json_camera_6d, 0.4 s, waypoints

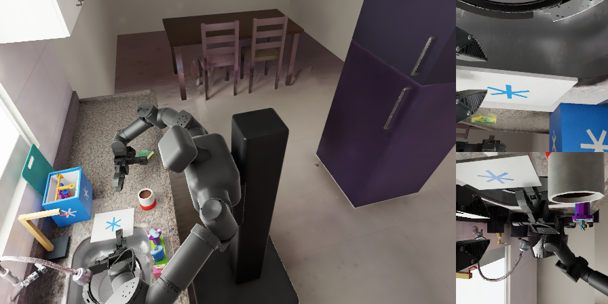R -540 169 1326, 10 68 -72, 0 -73 -69, 30. L -498 387 1273, -37 -26 89, -17 -92 -34, 40. Camera 1164, 0 -73 -69
{"right": {"position": [-0.540, 0.169, 1.326], "rotation": [0.995, -0.065, 0.072, 0.003, -0.726, -0.688], "gripper": 0.030}, "left": {"position": [-0.498, 0.387, 1.273], "rotation": [-0.912, 0.280, -0.298, -0.173, -0.924, -0.340], "gripper": 0.040}}

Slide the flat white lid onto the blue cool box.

{"right": {"position": [-0.540, 0.169, 1.326], "rotation": [0.995, -0.066, 0.072, 0.002, -0.726, -0.688], "gripper": 0.030}, "left": {"position": [-0.502, 0.383, 1.280], "rotation": [-0.912, 0.279, -0.300, -0.172, -0.925, -0.339], "gripper": 0.039}}
